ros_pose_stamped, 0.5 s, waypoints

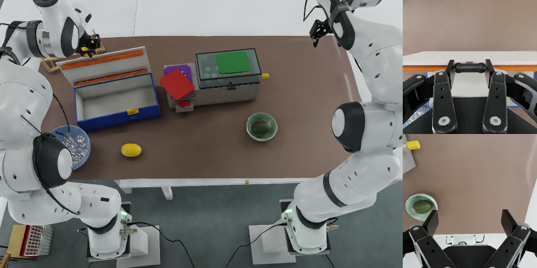R 528 -454 353, -11 -3 -99, -1 -100 3, 87. L 556 446 307, 30 5 -95, 22 -97 2, 43. Camera -230 27 1163, 44 -1 -90, -2 -100 0
right_pose: {position: {x: 0.5281, y: -0.4536, z: 0.3526}, orientation: {x: 0.998, y: -0.007, z: -0.056, w: 0.014}}
right_gripper: {position: 0.0872}
left_pose: {position: {x: 0.5559, y: 0.4459, z: 0.3068}, orientation: {x: -0.982, y: -0.113, z: -0.153, w: 0.008}}
left_gripper: {position: 0.0428}

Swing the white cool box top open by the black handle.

left_pose: {position: {x: 0.5929, y: 0.4567, z: 0.3058}, orientation: {x: -0.975, y: -0.108, z: -0.191, w: 0.022}}
left_gripper: {position: 0.0024}
